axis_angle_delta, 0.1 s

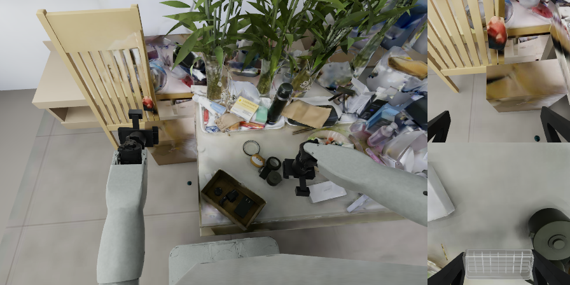R 387 -297 505, -6 -8 -100, 19 98 -9, 61. L 596 288 611, 78 8 -62, -1 -99 -14, 89. Base. Head -6 63. Camera 162 52 1324, 44 -5 -90, -10 -100 1

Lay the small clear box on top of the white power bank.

right position: -1.8 -4.3 -0.5; rotation: 0.46 -0.22 0.86 4.5; gripper: 5.6
left position: 0.0 0.0 0.0; rotation: 0.57 -0.82 0.00 0.1
base: 0.0 0.0 0.0
